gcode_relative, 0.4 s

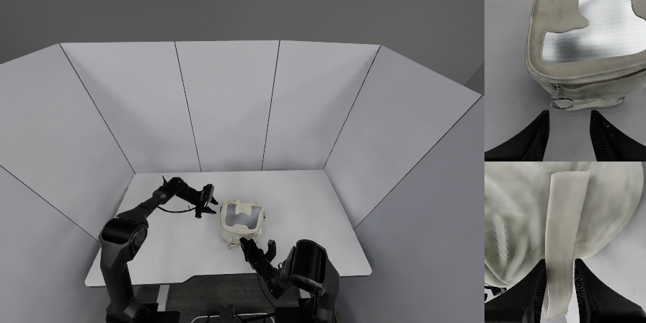R 234 -62 82, 79 49 -37, -37 -9 -93, 24. L 375 66 135, 1 -65 -76, -97 17 -15, 38. Camera -89 -34 904, 70 -3 -71, -3 -100 1

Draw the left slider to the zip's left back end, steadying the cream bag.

T1 G91 G1 X0.0 Y0.0 Z0.0 A0.0 B0.0 C0.0 S21.6
T2 G91 G1 X1.8 Y-8.2 Z-8.5 A-0.1 B0.0 C0.2 S36.9
